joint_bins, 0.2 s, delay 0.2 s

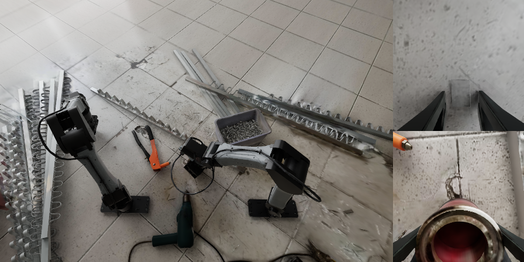R joints 64 99 61 -32 4 13, 172 20 45, 21 27 -94, 77 -64 -1, 73. L joints 31 122 87 -51 -10 -63, 340 549 14, -2 20 -98, 100 8 -1, 38. Camera -154 0 911, 50 2 -87, 3 -100 0

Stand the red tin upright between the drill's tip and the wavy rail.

127 127 127 129 127 127 249 128 129 128 128 128 128 35
